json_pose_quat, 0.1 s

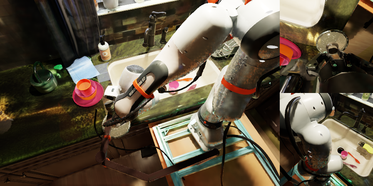R 98 471 54, -13 36 -92, -94 -34 0, 42. Camera -244 431 825, 52 -13 -84, -25 -97 0
{"arm": {"position": [0.098, 0.471, 0.054], "rotation": [0.112, -0.802, 0.565, 0.161], "gripper": 0.042}}

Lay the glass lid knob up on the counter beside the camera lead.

{"arm": {"position": [0.095, 0.468, 0.054], "rotation": [0.114, -0.806, 0.558, 0.161], "gripper": 0.002}}
